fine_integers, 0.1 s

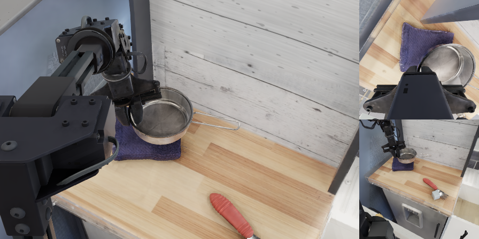R 308 159 78, 9 -8 -99, 66 -74 12, 6. Camera -20 -120 606, 53 32 -78, 52 -86 0
30780,15898,7804,28357,10795,876,572

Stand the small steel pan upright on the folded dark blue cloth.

30518,17273,6463,28235,10797,674,0
